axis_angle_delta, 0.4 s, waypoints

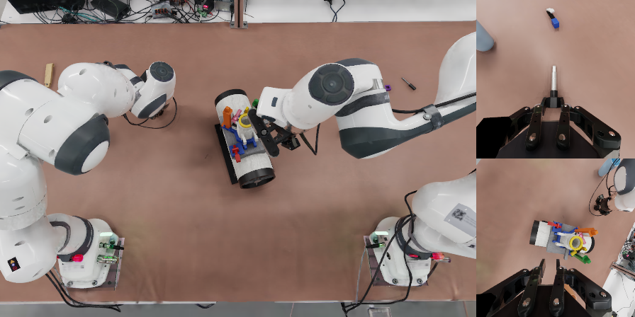R 263 -89 320, 23 14 -96, 83 49 27, 26. L 506 337 23, 17 31 -94, 88 -48 0, 32. Camera -87 14 1038, 35 0 -94, -1 -100 0

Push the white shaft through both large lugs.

right position: -5.9 1.0 -2.2; rotation: 0.02 -0.11 -0.99 15.4; gripper: 2.5
left position: -1.2 1.0 6.2; rotation: -0.22 0.63 -0.75 9.0; gripper: 0.0
